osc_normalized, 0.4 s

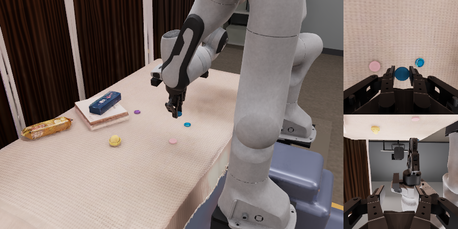R 399 -183 205, 0 100 0, -100 0 0, 52. L 353 -12 104, 3 -19 -98, -2 -98 19, 27. Camera -123 952 715, 40 -77 -50, -89 -46 1

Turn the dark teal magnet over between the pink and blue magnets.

[0.001, 0.000, 0.002, 0.000, 0.000, 0.000, -0.23, -0.029, -0.027, -0.243, 0.184, -0.003, -0.003, 1.00]
